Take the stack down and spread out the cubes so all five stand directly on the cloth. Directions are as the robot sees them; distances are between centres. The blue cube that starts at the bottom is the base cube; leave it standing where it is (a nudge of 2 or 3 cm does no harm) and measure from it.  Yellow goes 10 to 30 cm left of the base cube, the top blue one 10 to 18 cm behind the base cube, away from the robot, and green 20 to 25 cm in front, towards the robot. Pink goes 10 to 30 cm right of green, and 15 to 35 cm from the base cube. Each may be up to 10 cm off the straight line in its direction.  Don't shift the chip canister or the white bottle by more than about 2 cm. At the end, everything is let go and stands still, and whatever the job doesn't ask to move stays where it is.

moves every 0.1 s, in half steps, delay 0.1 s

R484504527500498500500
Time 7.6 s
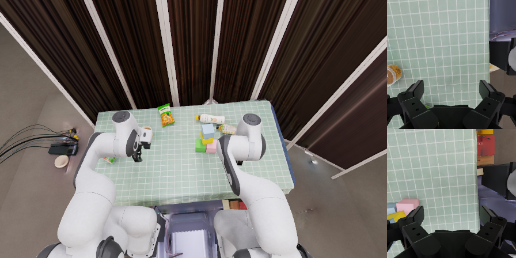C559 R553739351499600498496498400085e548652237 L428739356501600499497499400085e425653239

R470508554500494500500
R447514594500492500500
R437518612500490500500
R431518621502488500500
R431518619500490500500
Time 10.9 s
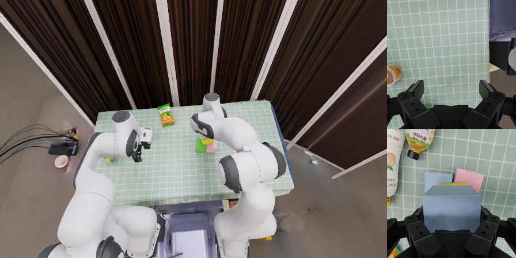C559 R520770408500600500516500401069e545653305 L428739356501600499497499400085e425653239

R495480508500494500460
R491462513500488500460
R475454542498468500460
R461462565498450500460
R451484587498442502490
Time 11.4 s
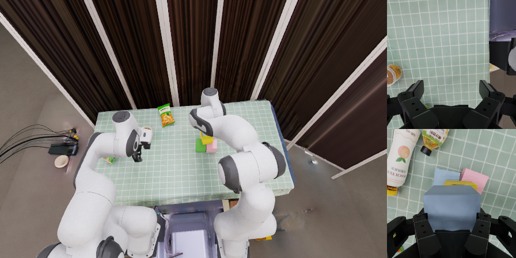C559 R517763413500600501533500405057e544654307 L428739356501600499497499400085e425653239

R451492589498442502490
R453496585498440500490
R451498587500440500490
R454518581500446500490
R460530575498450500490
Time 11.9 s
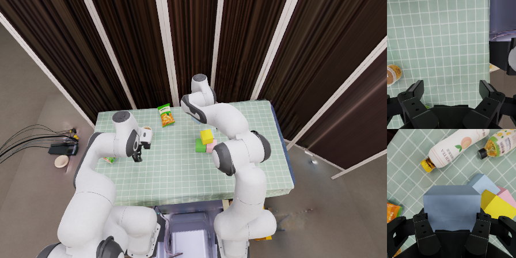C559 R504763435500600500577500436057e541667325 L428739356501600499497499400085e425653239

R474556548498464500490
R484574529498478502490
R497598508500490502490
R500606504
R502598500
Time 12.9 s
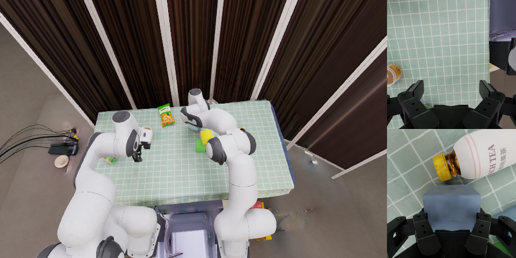C559 R499803444500600499590500456057e538691342 L428739356501600499497499400085e425653239

R500510504
R500502504
hold
hold
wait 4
R500500500500500500528
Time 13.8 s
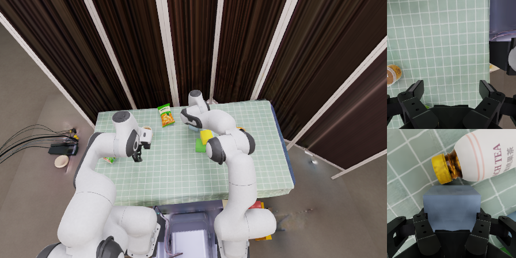C559 R499805444500600500590500456057e538692342 L428739356501600499497499400085e425653239

R500500500500500500528
R500474500500500500528
R500446500500500500521
R503402492500506500513
R503380484498512500500
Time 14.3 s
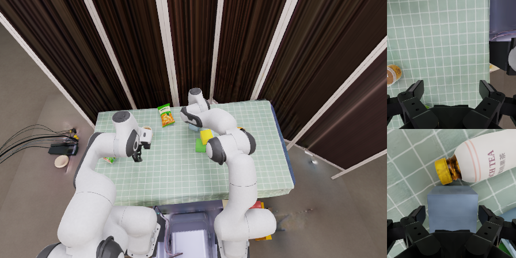C559 R499798445500600501589500455083e538689340 L428739356501600499497499400085e425653239

R517382459498526500500
R526392442498540500500
R543422413498550500500
R550438401500556500500
R552468394500558502500
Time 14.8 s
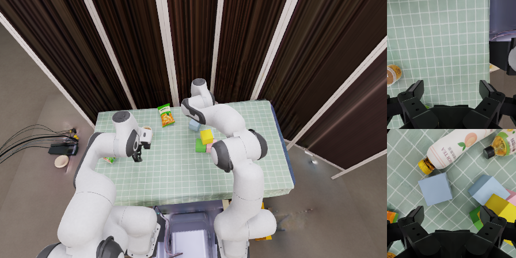C559 R506771432500600499569499428085e541669326 L428739356501600499497499400085e425653239

R552486394502560502500
R545510405500552500500
R538522419500544500500
R520530449500530500500
R512532473502516500500
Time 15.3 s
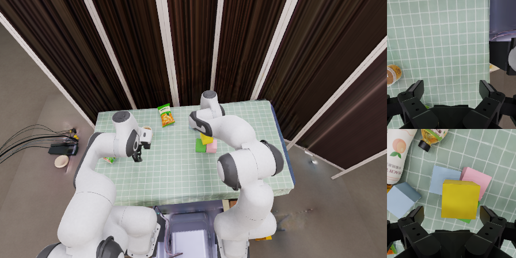C559 R518771410500600499529499404085e544655307 L428739356501600499497499400085e425653239

R503518490
R500506496
R502496498
R500496498
R500498496
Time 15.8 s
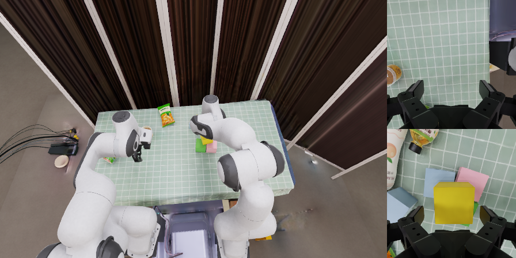C559 R519774408500600501524501403085e544654307 L428739356501600499497499400085e425653239

R500498496
hold
hold
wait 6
R500522498
R500546498500502500500
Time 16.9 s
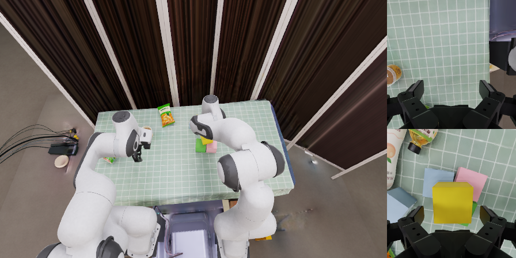C559 R519774407500600500525500403085e544654307 L428739356501600499497499400085e425653239

R498564500
R498562504
R498540504
R500528504
R500514502
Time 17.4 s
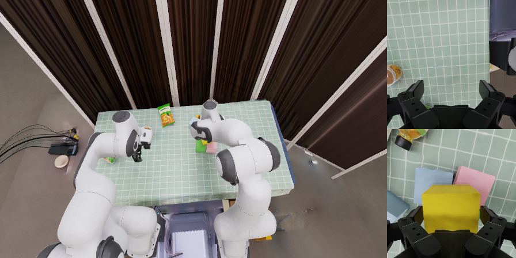C559 R519787407500600500524500403085e544657312 L428739356501600499497499400085e425653239

R500506502
hold
hold
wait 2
R500500502500500500460
R500500500500500500460
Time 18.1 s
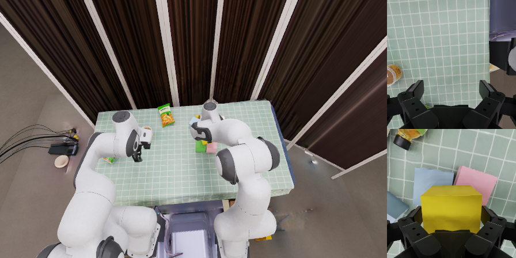C559 R519788407500600500524500403083e544658313 L428739356501600499497499400085e425653239

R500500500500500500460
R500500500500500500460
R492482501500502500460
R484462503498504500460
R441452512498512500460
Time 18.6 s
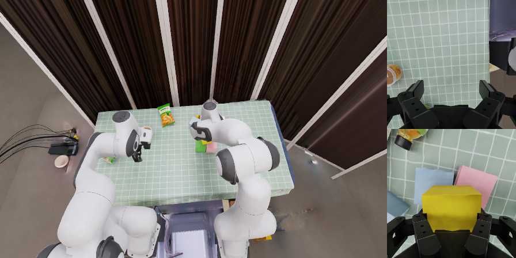C559 R518786407500600500523500403058e543658313 L428739356501600499497499400085e425653239

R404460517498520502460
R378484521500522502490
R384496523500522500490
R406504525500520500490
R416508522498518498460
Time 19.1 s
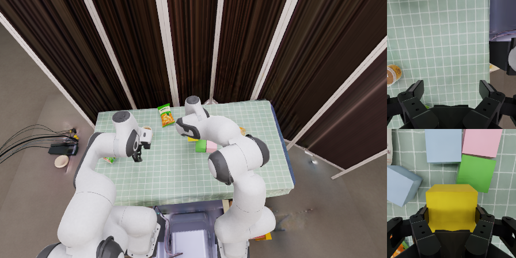C559 R493780412499600501505501400060e536661316 L428739356501600499497499400085e425653239

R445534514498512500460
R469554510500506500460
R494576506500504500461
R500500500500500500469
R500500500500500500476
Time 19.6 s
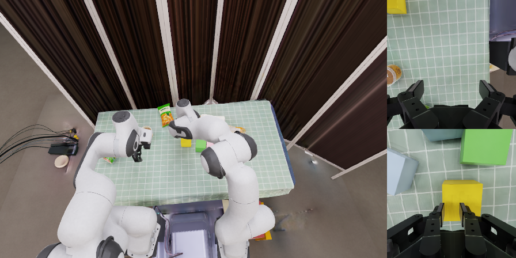C559 R483791414500600500497500400020e530668323 L428739356501600499497499400085e425653239

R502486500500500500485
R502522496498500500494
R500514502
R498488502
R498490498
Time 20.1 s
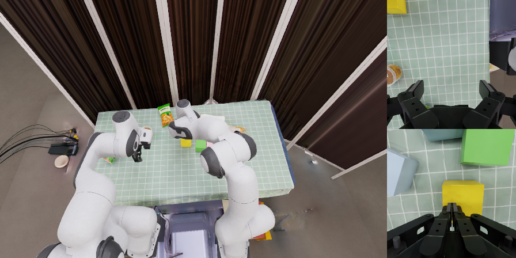C559 R483791415500600500497500400001e530669324 L428739356501600499497499400085e425653239

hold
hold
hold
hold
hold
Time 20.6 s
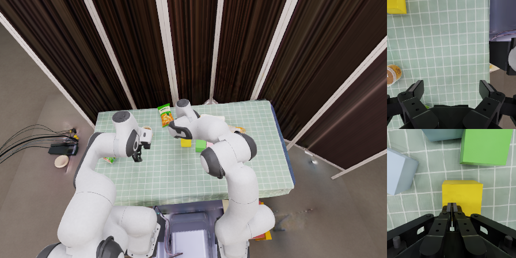C559 R483790414500600500498500400001e530668323 L428739356501600499497499400085e425653239

hold
R500500500500500502540
R500500500500500502540
R502502496500500500540
R501502490500500500540
R501504484500500500540
